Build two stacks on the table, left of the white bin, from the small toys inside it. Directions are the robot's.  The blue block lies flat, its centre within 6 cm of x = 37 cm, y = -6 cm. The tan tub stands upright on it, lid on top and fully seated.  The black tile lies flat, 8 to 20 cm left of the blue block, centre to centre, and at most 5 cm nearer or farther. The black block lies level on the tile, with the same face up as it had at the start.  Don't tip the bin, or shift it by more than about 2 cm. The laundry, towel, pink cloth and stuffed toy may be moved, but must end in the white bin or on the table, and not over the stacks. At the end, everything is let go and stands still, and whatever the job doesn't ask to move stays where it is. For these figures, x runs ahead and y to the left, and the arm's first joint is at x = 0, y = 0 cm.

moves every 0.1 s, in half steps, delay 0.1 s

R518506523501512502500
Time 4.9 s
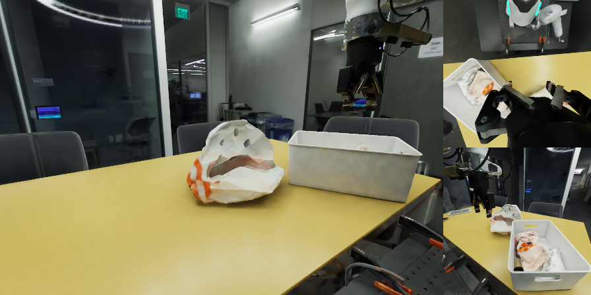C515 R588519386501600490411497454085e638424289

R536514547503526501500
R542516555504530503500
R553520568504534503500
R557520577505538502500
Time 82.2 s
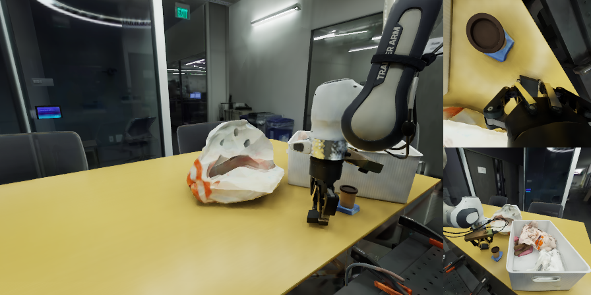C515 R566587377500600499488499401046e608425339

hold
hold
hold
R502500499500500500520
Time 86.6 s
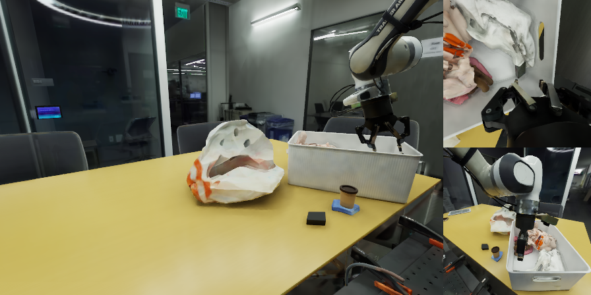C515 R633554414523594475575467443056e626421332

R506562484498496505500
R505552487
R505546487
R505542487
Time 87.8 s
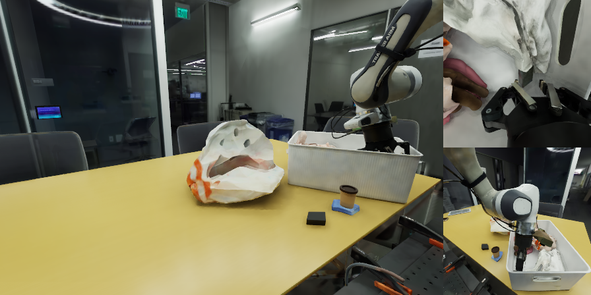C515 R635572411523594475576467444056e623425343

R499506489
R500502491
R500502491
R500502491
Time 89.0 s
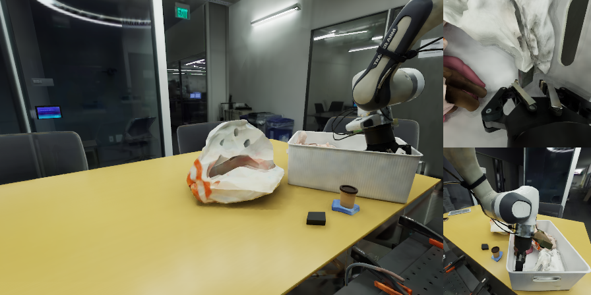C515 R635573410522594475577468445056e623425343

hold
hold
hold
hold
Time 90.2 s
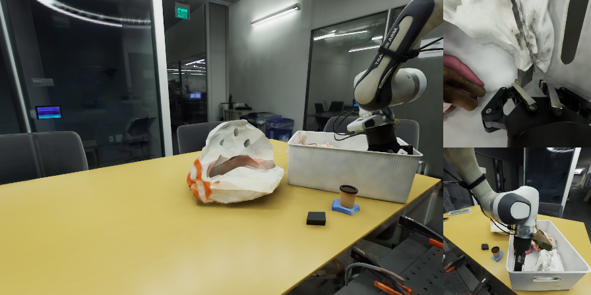C515 R635573409521594475577468445056e624425343

R504530505
R503530507
R503530507
R503532507
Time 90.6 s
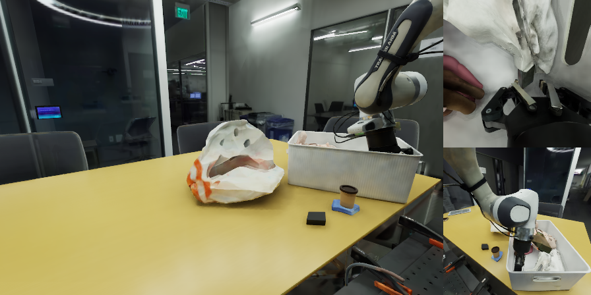C515 R635576409521594475577468445056e623426345

R503528507
R503530505
R504530505
R504530505
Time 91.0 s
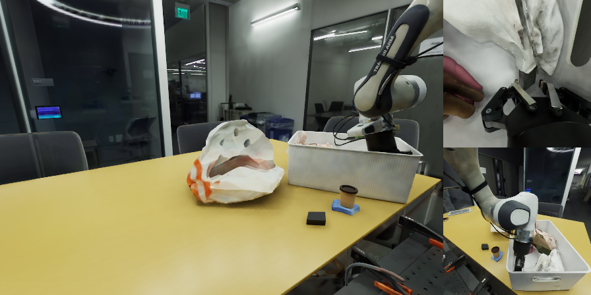C515 R635578409521595475577468445056e623426347

R504530503
R504532500
R504530500
R504524500
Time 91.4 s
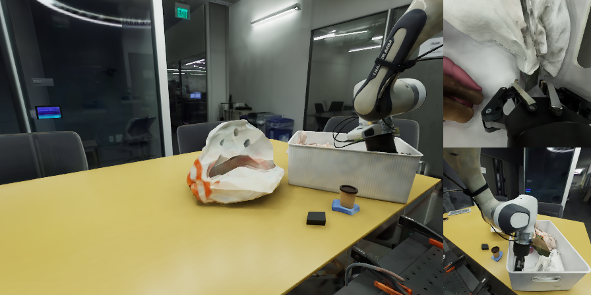C515 R635580409521595475578468445056e622427348

R505520502
R504516503
R504514503
R504514503
R504514503
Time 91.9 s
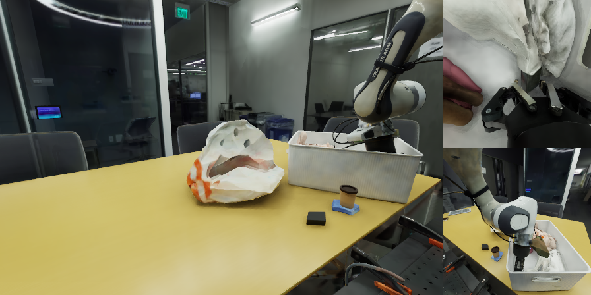C515 R635582408521595475578468445056e622428349

R504510503
R504506503
R504502503
R504498505
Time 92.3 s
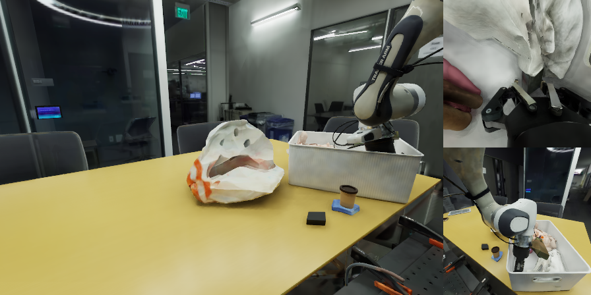C515 R635583408521595475578468446056e621429351

R503498505
R502498504
R502498504
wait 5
R499498498499500498460
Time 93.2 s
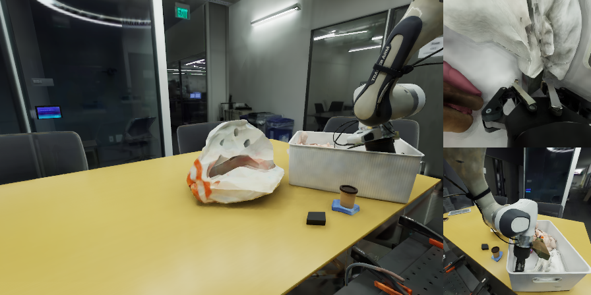C515 R636583409521595475577468445056e621429351

R499496498499500498460
R499496498499500498460
R499496498499498498460
R498498496499498498460
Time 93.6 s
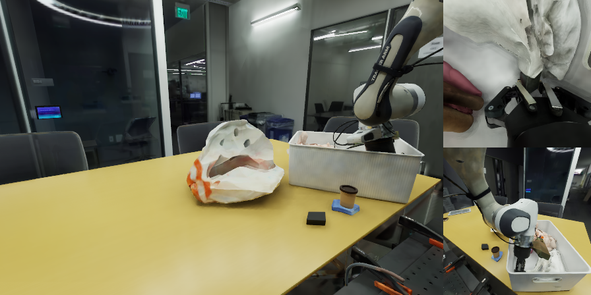C515 R636583409521595475577468445041e621429351

R498498496499498498460
R495470498499498498460
R491442500
R490404503
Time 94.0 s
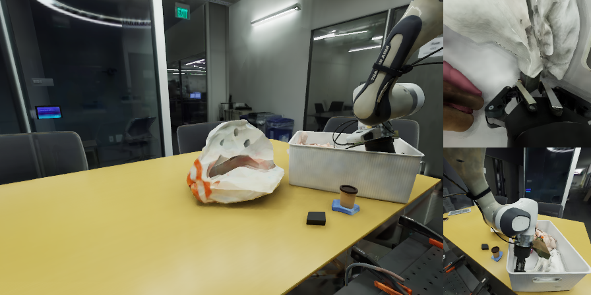C515 R636582409522594474577467445041e622428350

R490374507
R493348508
R495334504
R496328502
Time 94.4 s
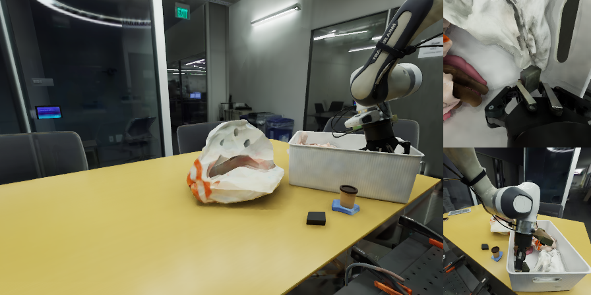C515 R635567411523594473576466445040e624424340

R496328500
R480336492
R464344486
R441386475503496505490
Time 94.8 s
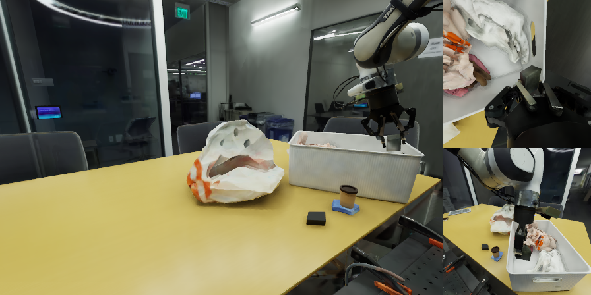C515 R633542411523594474576466444040e629420324

R423426468503496505490
R410458461502500508490
R429480468502500508490
R427496464502502508490
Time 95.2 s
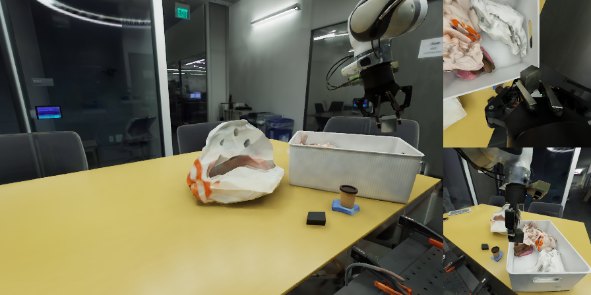C515 R624529408524594476577467445040e631419314

R425508459502502508490
R412512451503502510490
R427510460502502508490
R425510460503502510490
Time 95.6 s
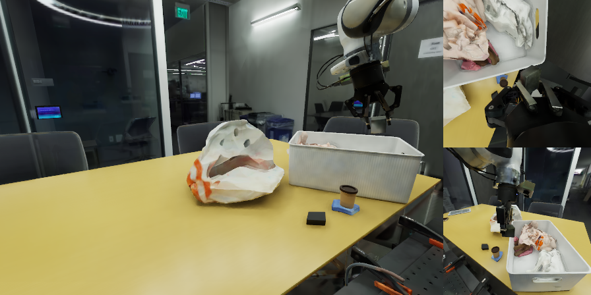C515 R613529403523594476577467445040e630419313

R421510460503502510490
R412512456503502512490
R427510464505502511490
R425514465505502511490
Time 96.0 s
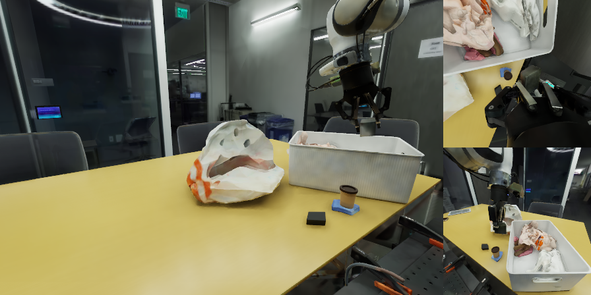C515 R601531397523594476577467446040e630419312

R423518464505502511490
R410524461506502513490
R427520469505502511490
R427528469505502511490
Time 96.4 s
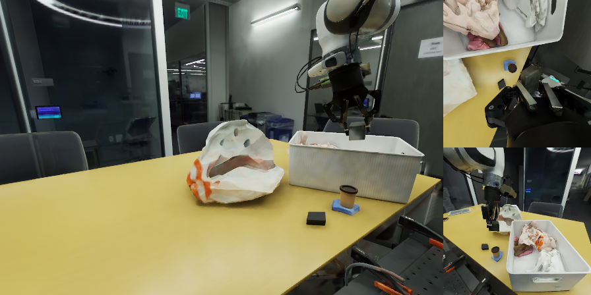C515 R592532393522595476578468445040e629419311

R427538469506504513490
R419546466506504513490
R433542472505502511490
R436550473505502511490
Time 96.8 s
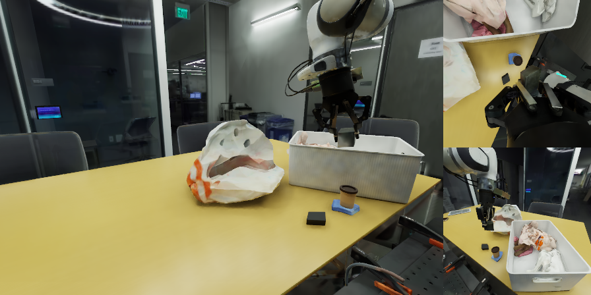C515 R583536388520595478578471445040e628419311

R436560473503504512490
R432570469503504512490
R444558476503504510490
R448566476503502510490
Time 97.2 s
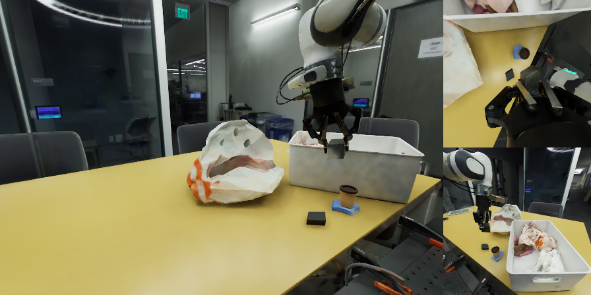C515 R575543383518596479578473444040e626419313

R451574477503504510490
R449586473503504512490
R460570477503504510490
R465576479503504510490
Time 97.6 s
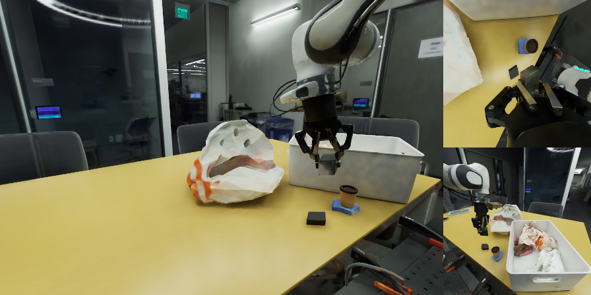C515 R569552379517596480579475444040e622420317

R468580480503504510490
R470586479504504509490
R475576481503504507490
R480568485502502508490
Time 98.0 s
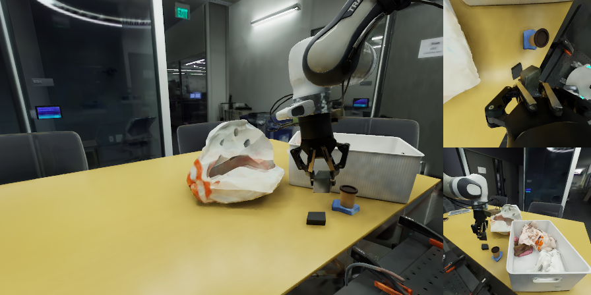C515 R565565376516597481579476444040e616421324

R483558493502502508490
R486552498502504508490
R488542499502504508490
R488536499503504507490
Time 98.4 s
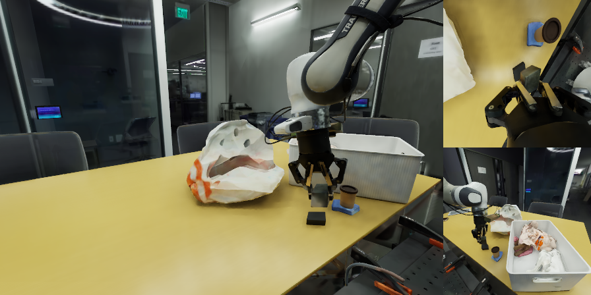C515 R564571375515597480579476444040e612422328

R489532501503504507490
R491528500503504507490
R491528500503502507490
R494526501503502505490
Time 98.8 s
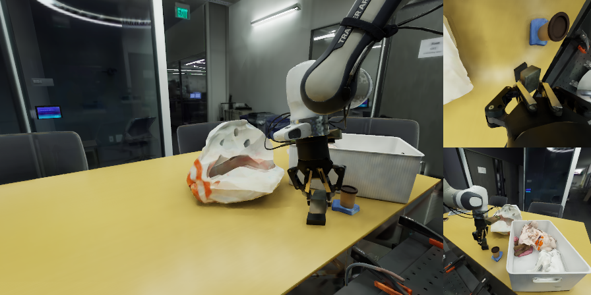C515 R564575374515597480579476444040e610423331

R494526501503502505490
R492522502503502505490
R493516503503502507490
R491510504505502506490
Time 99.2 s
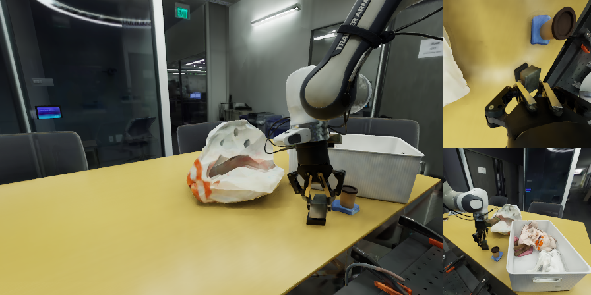C515 R564578374515597480579476444039e608424333

R492506506505502506490
R493504503505502506490
R493504503503502505490
R496504502
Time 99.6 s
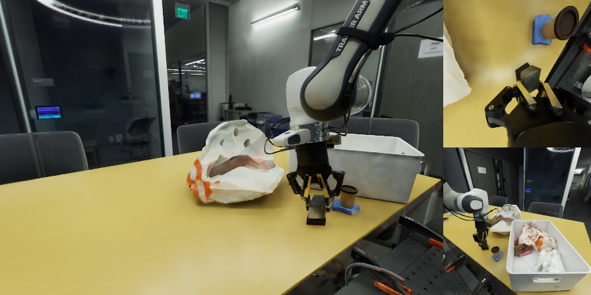C515 R563578375514597481579478443039e608424334

R497504499
hold
hold
hold
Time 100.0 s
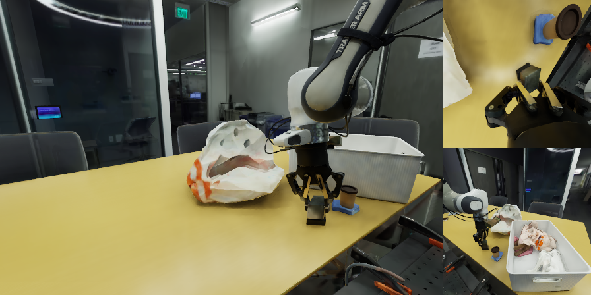C515 R563579375512597481579479442039e608424334

hold
hold
R500500500500498500531
R500498500500498500531
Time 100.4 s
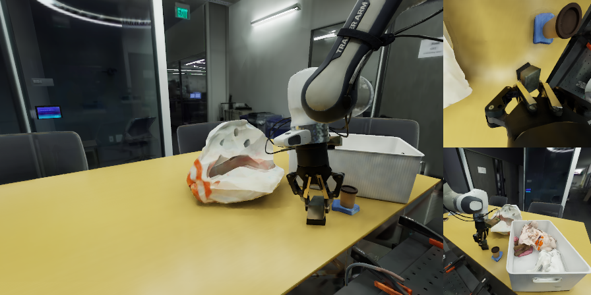C515 R563579375512597481579479442039e608424334

R500498500500498500531
R501498502500500500522
R497452508500500500514
R492406515500500500505
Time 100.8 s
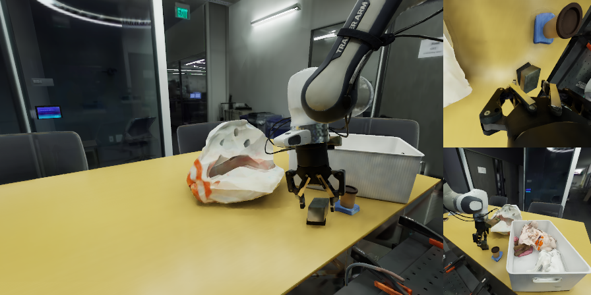C515 R563579375512598481579479443070e609423332

R487360524
R487330528
R491318531
R495320531
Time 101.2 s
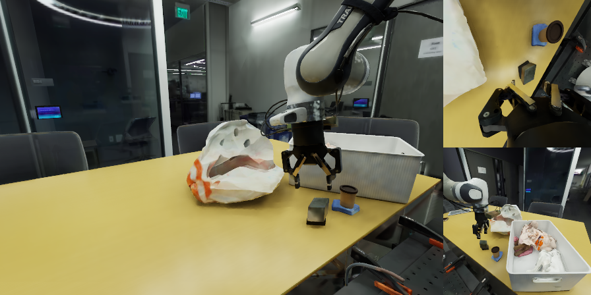C515 R560563378512598482580480443070e614421325

R503372521
R510424511
R515468504
R516490501496502495500
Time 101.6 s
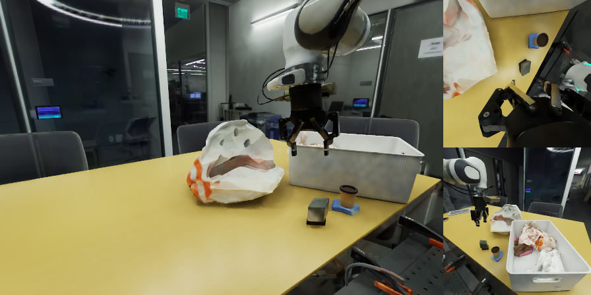C515 R558545381510598484580482443070e622419316

R516494501496502495500
R516494501496502495500
R512494503
R507494505
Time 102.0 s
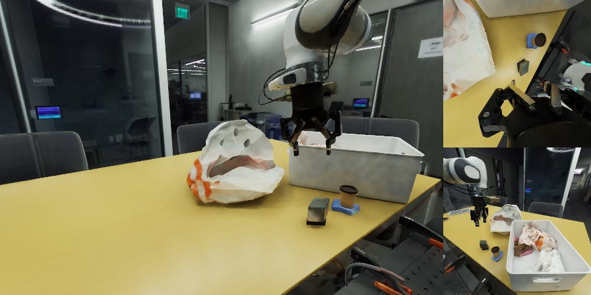C515 R559545381511598482580480443070e622419316

R503494505
R500496504
hold
hold
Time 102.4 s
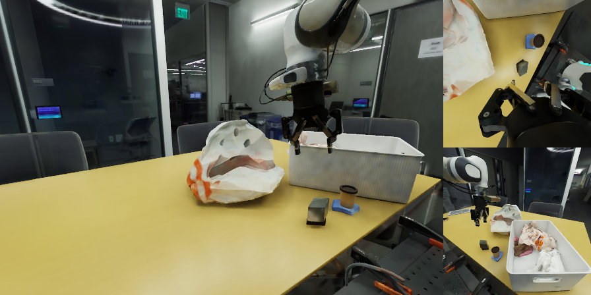C515 R560544381512598481579479442070e622419316

hold
hold
hold
hold
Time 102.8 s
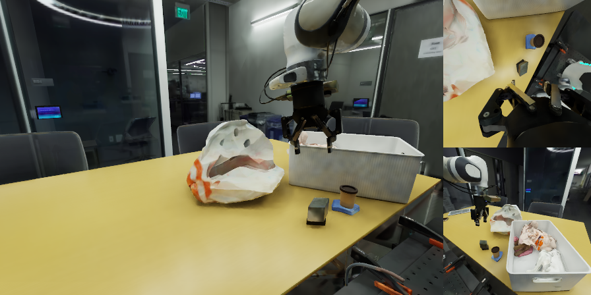C515 R560544381512598481579479442070e622419316

hold
hold
hold
hold
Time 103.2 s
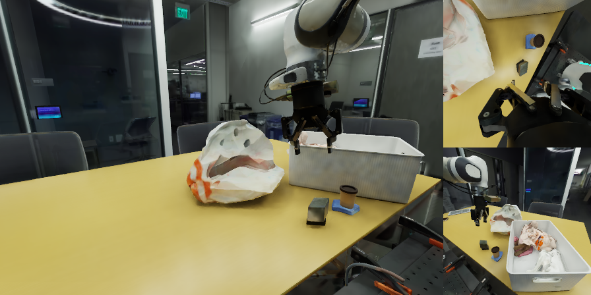C515 R560544381512597481579479442070e622419316

hold
hold
hold
hold
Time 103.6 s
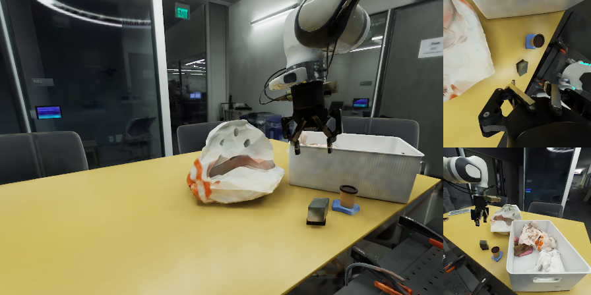C515 R560544381512597481579479443070e622419316

done
